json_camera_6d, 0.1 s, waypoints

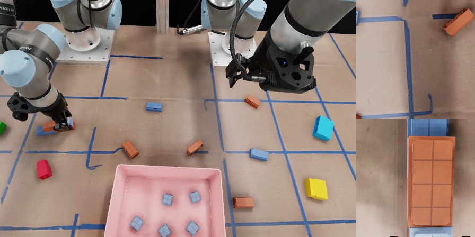R -407 13 747, -8 44 89, -26 -88 41, 50. L 178 -83 521, -12 36 93, -99 -8 -10, 88. Camera 714, 6 -49 -87
{"right": {"position": [-0.407, 0.013, 0.747], "rotation": [-0.963, 0.196, -0.185, -0.256, -0.877, 0.407], "gripper": 0.050}, "left": {"position": [0.178, -0.083, 0.521], "rotation": [-0.039, 0.931, -0.363, -0.992, -0.080, -0.097], "gripper": 0.088}}

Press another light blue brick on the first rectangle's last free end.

{"right": {"position": [-0.406, 0.003, 0.730], "rotation": [-0.963, 0.195, -0.186, -0.257, -0.876, 0.409], "gripper": 0.050}, "left": {"position": [0.178, -0.083, 0.520], "rotation": [-0.039, 0.931, -0.363, -0.992, -0.080, -0.097], "gripper": 0.088}}
